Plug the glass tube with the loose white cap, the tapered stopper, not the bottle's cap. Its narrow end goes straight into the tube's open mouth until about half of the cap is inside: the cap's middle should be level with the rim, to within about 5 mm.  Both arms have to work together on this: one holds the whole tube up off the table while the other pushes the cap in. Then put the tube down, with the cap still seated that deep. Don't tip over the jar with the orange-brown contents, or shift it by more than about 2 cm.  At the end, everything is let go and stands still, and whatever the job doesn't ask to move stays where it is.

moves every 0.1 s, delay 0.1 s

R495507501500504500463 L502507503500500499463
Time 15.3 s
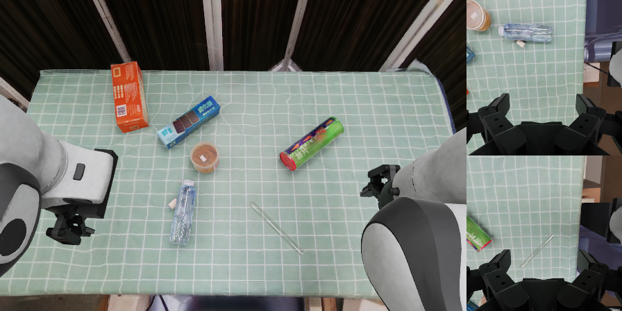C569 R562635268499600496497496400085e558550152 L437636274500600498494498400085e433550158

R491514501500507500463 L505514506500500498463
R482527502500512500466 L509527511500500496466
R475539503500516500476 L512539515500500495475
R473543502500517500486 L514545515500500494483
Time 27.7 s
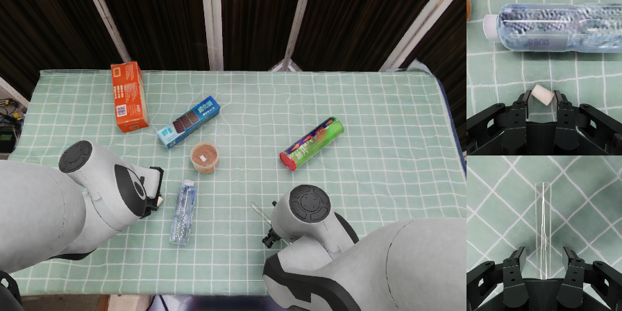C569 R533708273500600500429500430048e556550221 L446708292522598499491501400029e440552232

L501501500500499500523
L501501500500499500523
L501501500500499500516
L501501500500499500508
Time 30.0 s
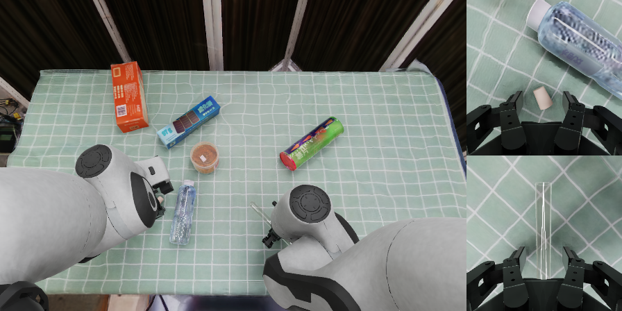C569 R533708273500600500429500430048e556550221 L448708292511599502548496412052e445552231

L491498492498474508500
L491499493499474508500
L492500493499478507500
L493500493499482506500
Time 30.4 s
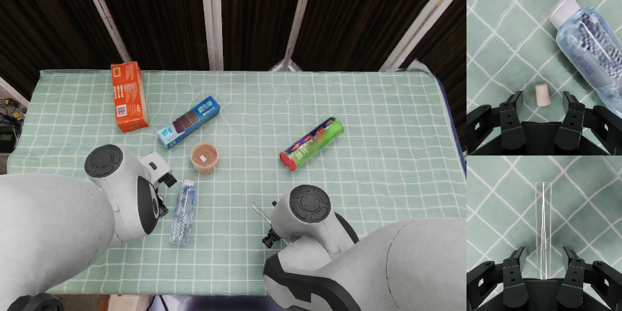C569 R533708273500600500429500430048e556550221 L447708291505600501570498429052e449552230

L492500494500489505500
L492500494500494503500
L492500494500498502500
L492500494
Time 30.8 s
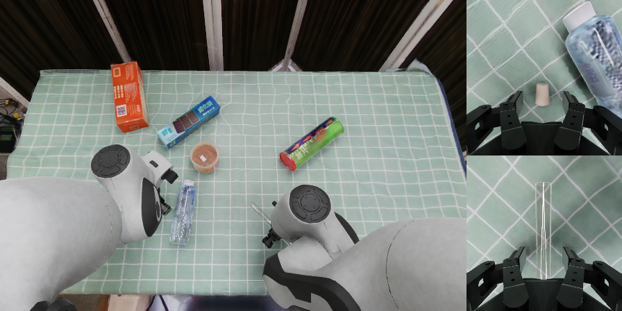C569 R533708273500600500429500430048e556550221 L448708291502600501579499438052e451552229

L493500494
L493500495
L494499495
L496499497
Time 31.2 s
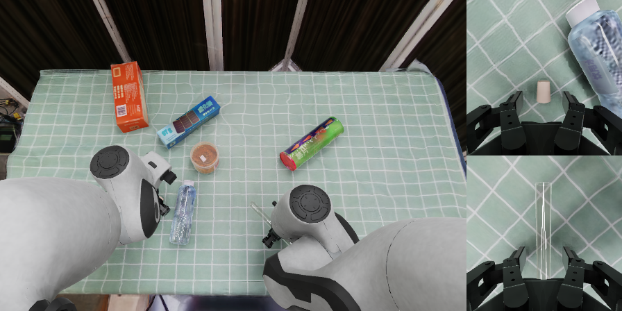C569 R533708273500600500429500430048e556550221 L446708290501600501579500439052e451553229

L499498498
L501498500
L502497500
L502497500
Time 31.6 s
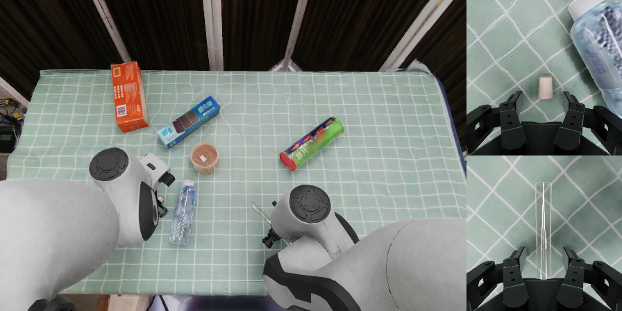C569 R533708273500600500429500430048e556550221 L445708290500600501579501438052e451552229

L501498500
hold
hold
hold
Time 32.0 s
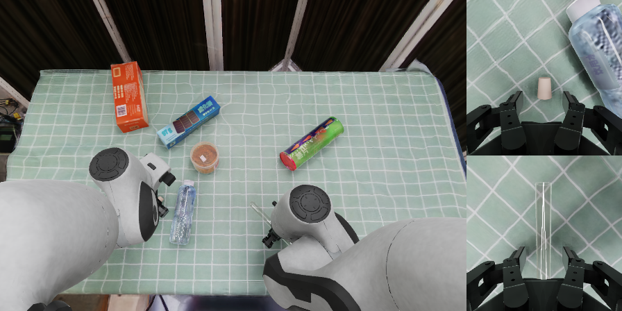C569 R533708273500600500429500430048e556550221 L446708290500600501579501438052e450552229

hold
hold
R500501500500500500460 L500500500500500500460
R500501500500500500460 L500500500500500500460
R500501500500500500460 L500500500500500500460
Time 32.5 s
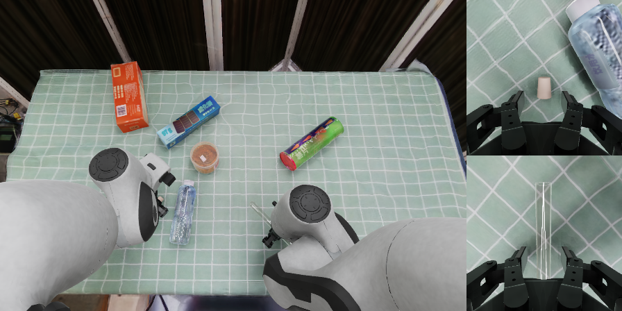C569 R533708273500600500429500430039e556550221 L446708290500600501579501438044e450552229

R501501500500500500466 L500500500500500500460
R501501500500500500475 L500500500500500500469
R501501500500500500481 L500500500500500500477
R501501500500500500481 L500500500500500500482
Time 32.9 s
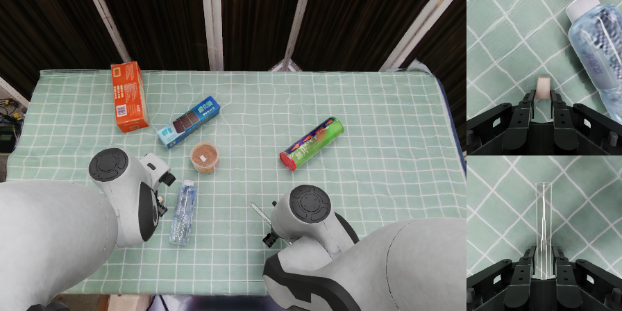C569 R533708273500600500429500430019e556550221 L446708290500600501579501438017e450552229

R501501500500500500481 L500500500500500500482
L500500500500500500482
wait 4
R499495500 L500497500
R499489500 L500493500
R499472500501496499490 L500483500498502500490
R500455500503493498490 L502474499496504499490
R502441500506486495490 L504468497493507497490
